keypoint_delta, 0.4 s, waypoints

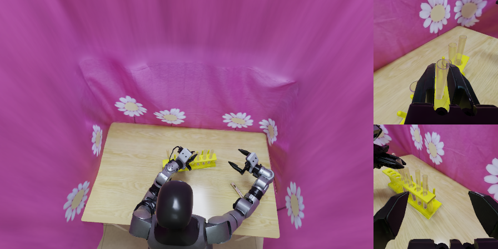R 255 979 437, -74 19 65, 66 2 75, 82. L 54 1012 466, 72 30 63, 65 4 -76, 14. Camera 1172, 1 84 54, 100 -1 0

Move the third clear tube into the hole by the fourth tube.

R500500500 L494511498494494510512497489
